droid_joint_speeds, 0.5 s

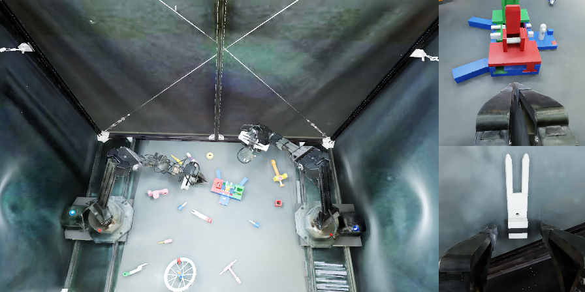R joints -54 33 -3 0 59 -116, 381 -187 15, 0 0 -100, 45 89 0, 49. L joints 47 34 32 72 -60 -23, 190 43 15, -25 -89 -37, -96 28 -1, 0. Camera -202 5 1269, 43 -2 -90, 2 -100 3

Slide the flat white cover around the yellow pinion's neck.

[0.00, 0.00, 0.01, 0.01, -0.02, 0.01, 1.00, 0.00, 0.00, 0.00, 0.00, 0.00, 0.00, 1.00]
